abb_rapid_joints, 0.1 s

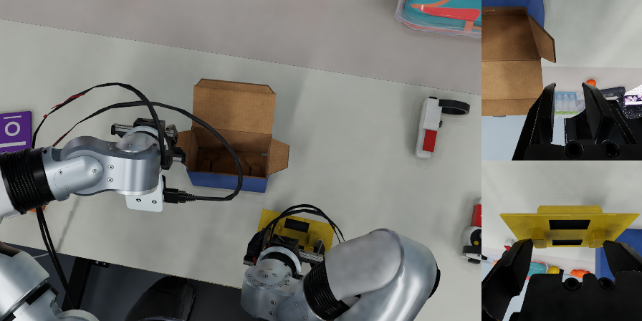R joints -115 -37 131 -57 -38 49 73, 219 -76 83, 55 -13 -83, -3 98 -17, 72. L joints -101 79 -81 -25 23 -20 -73, 301 148 172, 51 11 -85, -18 98 2, 26. Camera 115 -26 899, 24 7 -97, 28 -96 0
T_ROB_R: MoveAbsJ [-114.9,-37.3,130.9,-56.7,-37.5,49.0,73.2], vmax, fine, tool0;
T_ROB_R: g_MoveTo 71.6;
T_ROB_L: MoveAbsJ [-101.4,78.5,-81.5,-25.1,22.9,-19.9,-72.7], vmax, fine, tool0;
T_ROB_L: g_MoveTo 25.9;

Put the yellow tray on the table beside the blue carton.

T_ROB_R: MoveAbsJ [-111.7,-29.3,127.1,-57.5,-39.3,56.7,76.4], vmax, fine, tool0;
T_ROB_R: g_MoveTo 57.1;
T_ROB_L: g_MoveTo 25.8;
